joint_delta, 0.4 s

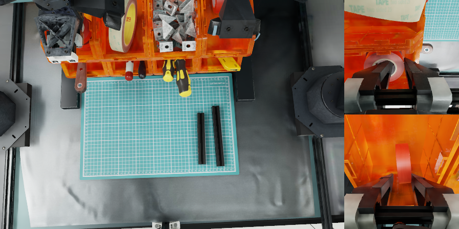R joints -23 -2 0 -16 82 -111, 204 -139 283, 34 5 -94, 1 100 5, 26. L joints 18 -4 1 0 95 17, 103 159 280, 0 1 -100, -100 -1 0, 17. Camera -158 -29 810, 18 0 -98, -4 -100 -1

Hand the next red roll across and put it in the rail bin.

R558502363493640514501 L416528345499619424483
